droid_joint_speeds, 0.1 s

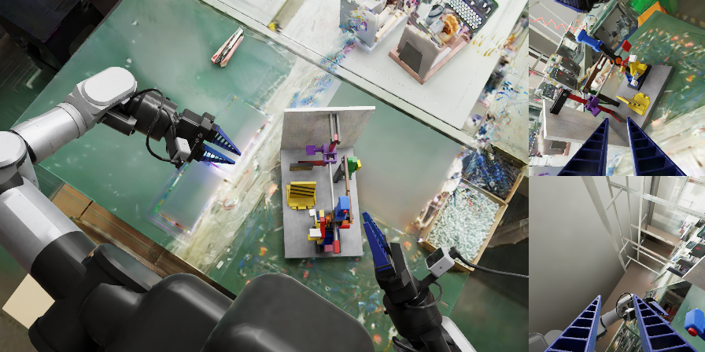R joints -27 -68 61 -113 -41 -56 -20, 329 -60 385, 44 76 47, 58 16 -80, 42. L joints -17 83 -32 -86 -21 -67 66, 338 242 242, 13 -92 -37, -73 16 -66, 25. Camera 118 25 1130, 24 15 -96, 53 -85 0

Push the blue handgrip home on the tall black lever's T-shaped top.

[0.10, 0.04, 0.13, -0.19, -0.45, 0.11, 0.48, 0.58, 0.00, 0.00, 0.00, 0.00, 0.00, 0.00, 0.00, 0.75]
